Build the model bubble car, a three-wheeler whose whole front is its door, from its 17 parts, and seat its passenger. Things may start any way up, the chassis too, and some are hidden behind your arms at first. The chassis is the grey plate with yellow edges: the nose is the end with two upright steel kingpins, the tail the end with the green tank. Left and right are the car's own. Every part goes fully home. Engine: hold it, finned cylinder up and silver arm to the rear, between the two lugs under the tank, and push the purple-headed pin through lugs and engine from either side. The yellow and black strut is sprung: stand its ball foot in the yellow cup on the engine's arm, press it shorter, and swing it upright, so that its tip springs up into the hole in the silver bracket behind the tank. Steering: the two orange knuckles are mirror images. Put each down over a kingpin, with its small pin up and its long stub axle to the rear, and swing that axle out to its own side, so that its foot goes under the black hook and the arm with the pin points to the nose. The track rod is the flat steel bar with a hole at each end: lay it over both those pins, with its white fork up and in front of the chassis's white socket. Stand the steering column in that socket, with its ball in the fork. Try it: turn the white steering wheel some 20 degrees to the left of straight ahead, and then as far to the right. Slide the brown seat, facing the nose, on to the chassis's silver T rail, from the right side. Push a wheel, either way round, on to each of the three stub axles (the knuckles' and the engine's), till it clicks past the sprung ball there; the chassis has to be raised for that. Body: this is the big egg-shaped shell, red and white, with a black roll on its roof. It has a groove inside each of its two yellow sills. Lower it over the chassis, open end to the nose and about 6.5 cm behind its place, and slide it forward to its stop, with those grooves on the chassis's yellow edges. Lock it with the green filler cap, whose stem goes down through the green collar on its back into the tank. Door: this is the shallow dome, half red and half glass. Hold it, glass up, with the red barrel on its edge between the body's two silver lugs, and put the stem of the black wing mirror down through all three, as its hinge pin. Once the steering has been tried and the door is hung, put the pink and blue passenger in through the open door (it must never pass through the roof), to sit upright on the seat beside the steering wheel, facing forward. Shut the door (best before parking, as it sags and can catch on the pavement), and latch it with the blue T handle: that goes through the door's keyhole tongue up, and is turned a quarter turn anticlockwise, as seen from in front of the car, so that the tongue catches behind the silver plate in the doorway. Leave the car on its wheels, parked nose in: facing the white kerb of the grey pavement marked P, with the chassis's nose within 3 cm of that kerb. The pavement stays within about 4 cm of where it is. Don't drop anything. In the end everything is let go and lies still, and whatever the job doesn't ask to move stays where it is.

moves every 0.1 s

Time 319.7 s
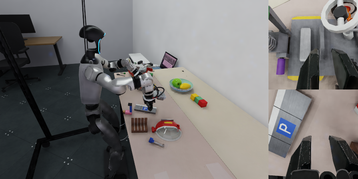C532 R527634402512598514518512402022e485584389 L527637491568571483472504404017e459610513

R489504467489508506500
R489503469490508505500e497491496
R493502479493506503500e498491498
R495501485495505502500
R496503487496504502500
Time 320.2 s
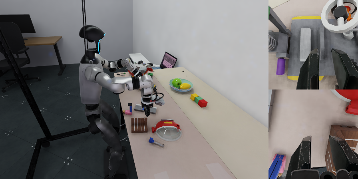C532 R522635391505600501510501401022e484581387 L527637491568571483472504404017e459610513

R497500486496504502500
R497499487496504501500
R498499487495504501500
R497500489496503501500
R497500490497503502500
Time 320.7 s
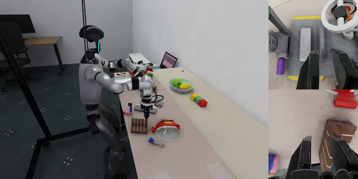C532 R521635387503600496506496400022e484581387 L527637491568571483472504404017e459610513

R497500490497503502500
R497500488496503502500
R499500492497502500500
R500500495
R501499497
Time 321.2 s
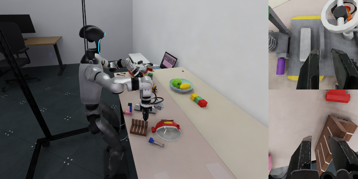C532 R519636384501600492504492400022e483581387 L527637491568571483472504404017e459610513

R502499500e501495501
R502499500
R503500500
hold
hold
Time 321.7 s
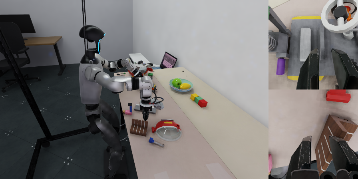C532 R519636384501600492504492400022e483580387 L527637491568571483472504404017e459610513

hold
hold
hold
hold
hold
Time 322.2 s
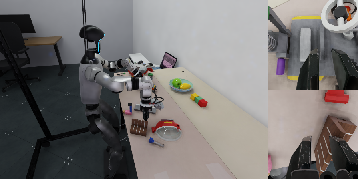C532 R520635384501600492503492400022e484580387 L527637491568571483472504404017e459610513

R506499510
R512500520
R517497528506498495500
R519493527510496491500
R522490529514493486500
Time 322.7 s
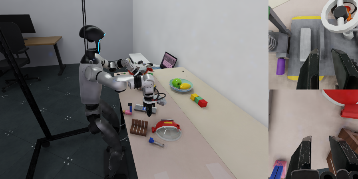C532 R526634393508600499506499400022e486580390 L527637491568571483472504404017e459610513

R525491533515491485500
R523489532515491484500
R521487531514491484500
R519484532515490484500
R518483533516490484500
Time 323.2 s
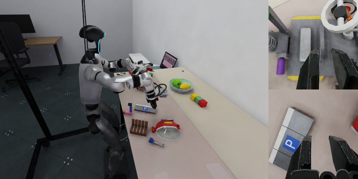C532 R535630406529593523521518404022e484581387 L527637491568571483472504404017e459610513

R516482531515490484500
R516480529514490483500
R513478527514489483500e494508493
R511477525513489483500e494509493
R511473522512488481500
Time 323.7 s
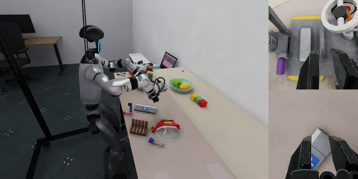C532 R539624417542578546539530413022e481583384 L527637491568571483472504404017e459610513

R509471521512487481500
R506474516509486481500
R503476514508486481500
R500477511505485481500
R498478510504484481500
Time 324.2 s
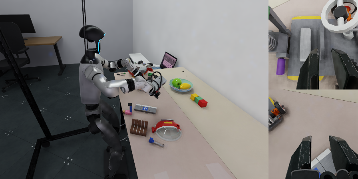C532 R541616423548560564563527427022e477583381 L527637491568571483472504404017e459610513

R496480508501484481500
R494483505500484481500
R492485503497484482500
R491487502496483482500
R490489501494483483500
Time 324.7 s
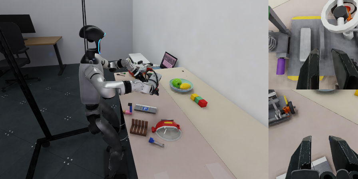C532 R537611424545551574583508444022e474582378 L527637491568571483472504404017e459610513

R490491500492484483500
R489493499490484484500
R488496498490484485500
R488499497489485486500
R488501496488485486500
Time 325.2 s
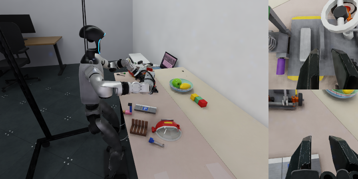C532 R532610423538553576592483466022e471581377 L527637491568571483472504404017e459610513

R488502496487485487500
R489503495486485487500
R489505494485486488500
R489506493485486488500
R489506492485486489500
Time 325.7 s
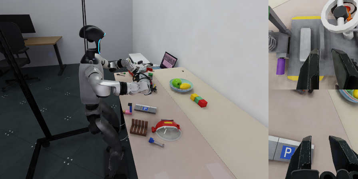C532 R528613420532562571592462492022e469579376 L527637491568571483472504404017e459610513

R489507492485486489500
R489508491484486490500
R490509490484486490500
R490509489484486491500
R491510488483487491500
